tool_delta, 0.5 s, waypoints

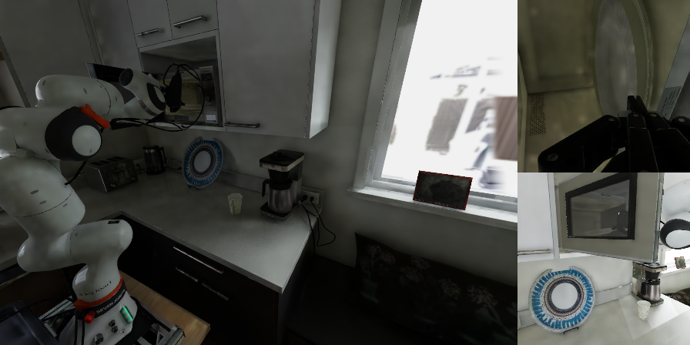R -416 22 1102, 22 31 93, -9 95 -29, 1. Camera 648, -1 36 93, 100 2 0

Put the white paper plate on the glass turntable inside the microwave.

R501488584495499497499
